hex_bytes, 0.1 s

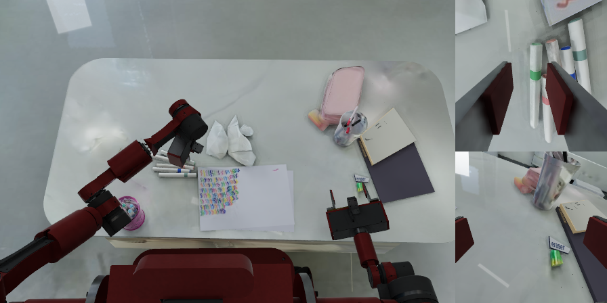R 373 1217 437, -2 36 93, 95 -28 13, 92. L -125 1264 586, 1 100 0, -36 0 -93, 27. Camera 1319, 0 90 43, 100 0 0

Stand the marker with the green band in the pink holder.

8008008008008008000118157F57FD800800800B66
